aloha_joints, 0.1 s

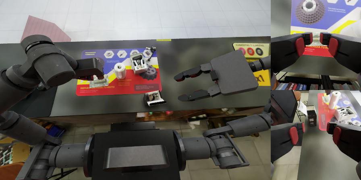R joints -116 -30 -35 74 -21 104 -62, 379 -270 141, 0 72 -69, 100 -1 0, 106. L joints -66 81 21 -73 -137 95 -63, 509 236 67, 32 2 -95, 5 -100 0, 45. Torso joints 434. Base. Camera 165 6 704, 36 -4 -93, -5 -100 2
[-1.146, 1.414, 0.370, -1.281, -2.387, 1.665, -1.094, 0.42, -2.031, -0.520, -0.615, 1.285, -0.374, 1.811, -1.086, 1.00, 0.434, 0.000, 0.000, 0.000]

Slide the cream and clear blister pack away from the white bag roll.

[-1.240, 1.363, 0.341, -1.317, -2.386, 1.710, -1.100, 0.79, -2.031, -0.520, -0.615, 1.285, -0.374, 1.811, -1.086, 1.00, 0.434, 0.000, 0.000, 0.000]
